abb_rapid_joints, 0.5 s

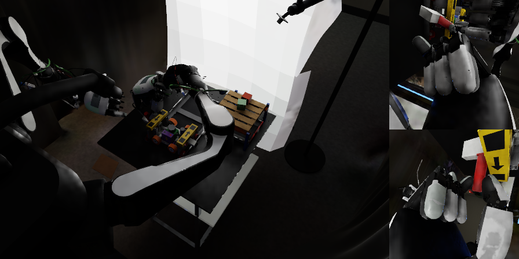R joints -9 -102 99 66 -56 -141, 376 105 97, -66 -1 -75, -3 -100 3, 16, tips 37 92 68, 37 51 73, 23 74 6, 39 72 -7, 54 70 -19. L joints 79 -45 66 41 -87 82, 350 223 65, 7 -28 -96, -1 -96 28, 33, tips 35 -103 74, 36 -44 77, 19 -74 13, 34 -73 -1, 49 -73 -14. Camera -164 -429 899, 55 34 -77, 53 -85 0
T_ROB_R: MoveAbsJ [-9.4,-101.7,98.6,66.0,-55.7,-140.5], vmax, fine, tool0;
T_ROB_R: g_MoveTo 15.6;
T_ROB_R: Set_thumb [36.7,91.5,68.5];
T_ROB_R: Set_index [37.3,50.7,72.8];
T_ROB_R: Set_middle [23.1,74.3,5.8];
T_ROB_R: Set_ring [38.7,72.4,-6.9];
T_ROB_R: Set_little [54.2,70.5,-19.4];
T_ROB_L: MoveAbsJ [78.8,-45.2,65.8,40.9,-87.1,81.6], vmax, fine, tool0;
T_ROB_L: g_MoveTo 32.9;
T_ROB_L: Set_thumb [35.4,-103.1,74.5];
T_ROB_L: Set_index [35.8,-44.4,77.2];
T_ROB_L: Set_middle [19.3,-73.6,13.4];
T_ROB_L: Set_ring [34.0,-73.2,-0.6];
T_ROB_L: Set_little [48.6,-72.9,-14.3];

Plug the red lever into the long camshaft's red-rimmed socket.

T_ROB_R: MoveAbsJ [-9.2,-100.9,96.9,64.9,-54.0,-140.0], vmax, fine, tool0;
T_ROB_R: g_MoveTo 32.8;
T_ROB_R: Set_thumb [36.6,94.2,69.2];
T_ROB_R: Set_index [37.4,48.3,73.7];
T_ROB_L: g_MoveTo 37.4;
T_ROB_L: Set_index [35.8,-44.8,77.1];
T_ROB_L: Set_little [48.5,-72.9,-14.4];
